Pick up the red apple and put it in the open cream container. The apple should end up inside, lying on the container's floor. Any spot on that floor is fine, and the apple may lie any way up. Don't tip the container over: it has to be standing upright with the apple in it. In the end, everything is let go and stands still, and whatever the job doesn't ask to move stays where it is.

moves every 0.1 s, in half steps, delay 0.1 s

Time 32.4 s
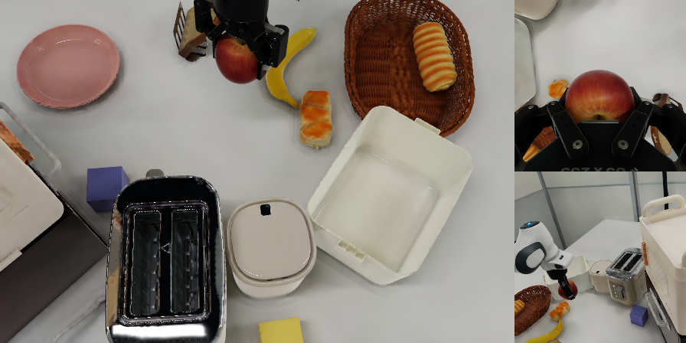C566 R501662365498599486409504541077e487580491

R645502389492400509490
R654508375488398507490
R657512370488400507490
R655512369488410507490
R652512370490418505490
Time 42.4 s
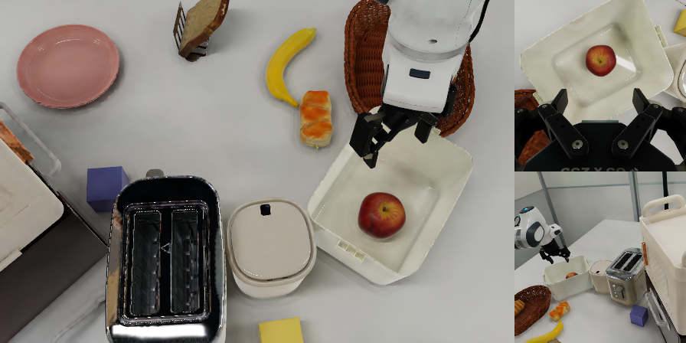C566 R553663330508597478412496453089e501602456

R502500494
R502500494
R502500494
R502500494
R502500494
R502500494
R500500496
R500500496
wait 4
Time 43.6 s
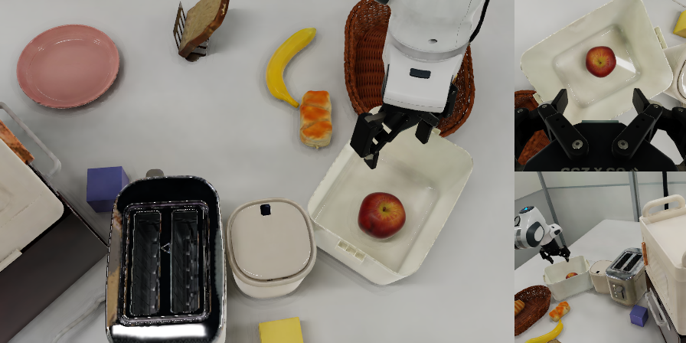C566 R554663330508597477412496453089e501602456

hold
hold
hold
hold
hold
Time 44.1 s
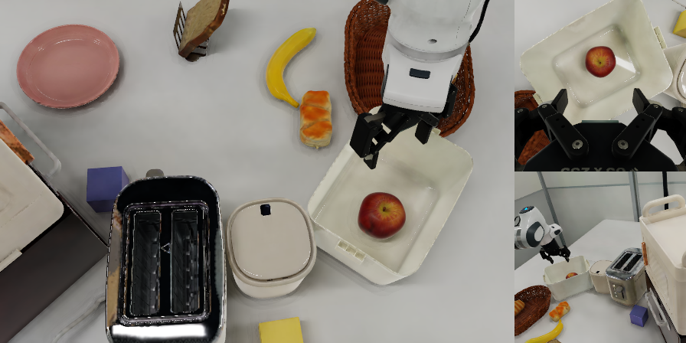C566 R553663329508597477412496453089e501602456

hold
hold
hold
hold
hold
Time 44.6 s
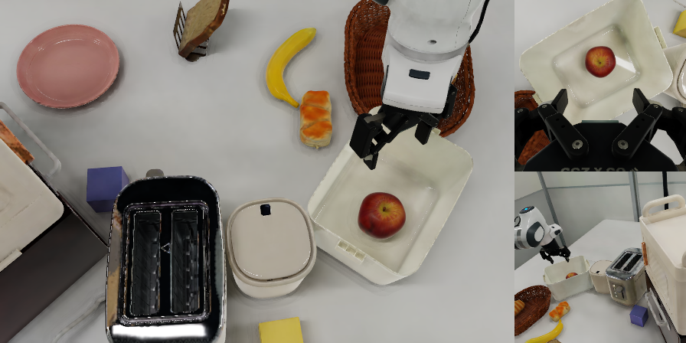C566 R553663329508597477412496453089e501602456

done
